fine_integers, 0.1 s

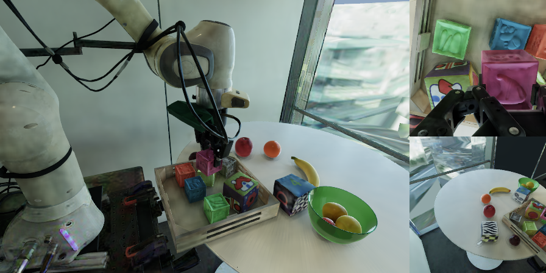R 387 -13 144, -1 -1 -100, -29 96 0, 49. Camera 188 -454 480, 33 82 -48, 93 -36 2
38663,-1263,14398,4623,-31008,78,4865

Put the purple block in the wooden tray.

32402,-7418,15237,762,-31350,85,901
